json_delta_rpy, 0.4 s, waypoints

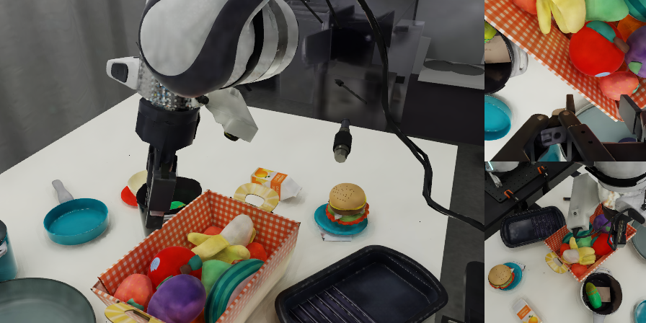R 620 -49 162, 15 16 -97, -57 82 5, 50. Camera 298 379 556, 35 -78 -52, -91 -40 0

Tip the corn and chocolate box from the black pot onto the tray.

{"arm": {"position": {"x": 17.2, "y": -17.8, "z": 6.3}, "rotation": {"roll": 5.7, "pitch": -5.7, "yaw": 3.5}, "grip": 0.50}}
